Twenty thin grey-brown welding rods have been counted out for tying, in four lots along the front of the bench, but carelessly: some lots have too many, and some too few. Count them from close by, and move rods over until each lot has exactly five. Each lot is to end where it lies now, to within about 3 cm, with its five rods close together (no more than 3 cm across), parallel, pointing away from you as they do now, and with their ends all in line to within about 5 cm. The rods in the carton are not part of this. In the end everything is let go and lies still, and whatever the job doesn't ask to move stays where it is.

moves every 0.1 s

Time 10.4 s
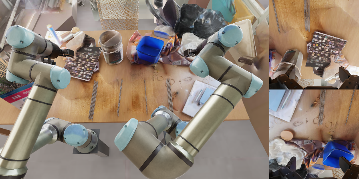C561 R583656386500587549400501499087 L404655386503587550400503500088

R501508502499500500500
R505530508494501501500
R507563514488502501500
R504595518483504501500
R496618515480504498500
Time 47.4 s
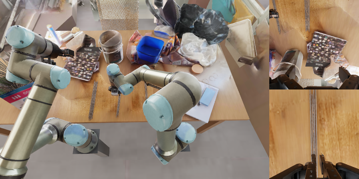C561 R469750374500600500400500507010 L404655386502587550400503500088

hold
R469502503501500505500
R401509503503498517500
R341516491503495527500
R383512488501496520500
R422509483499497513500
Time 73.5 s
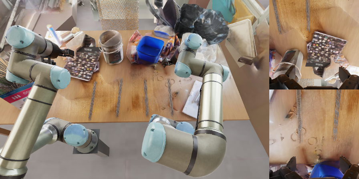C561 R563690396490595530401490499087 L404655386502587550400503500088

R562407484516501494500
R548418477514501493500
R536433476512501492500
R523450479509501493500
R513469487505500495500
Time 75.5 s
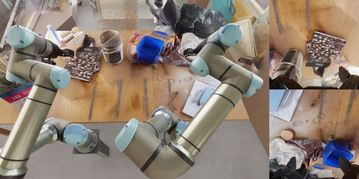C561 R582656387501587549400501499087 L404655386502587550400503500088

done
